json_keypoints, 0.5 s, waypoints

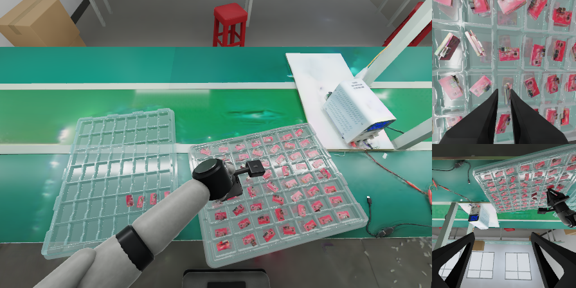R 280 -248 354, 58 -2 -81, 1 100 -2, 89. L 479 3 50, -9 -33 -94, -96 -23 17, 18. Camera 333 64 615, 49 -1 -87, 0 -100 1
{"right": {"points": [210.1, -245.1, 451.9, 279.4, -302.5, 355.6, 280.3, -193.6, 353.0]}, "left": {"points": [490.0, 43.0, 163.0, 461.0, -1.1, 53.5, 497.6, 7.5, 47.0]}}

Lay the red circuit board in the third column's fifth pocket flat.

{"left": {"points": [460.9, 37.4, 173.3, 463.2, -1.0, 58.0, 501.2, 9.2, 62.1]}}
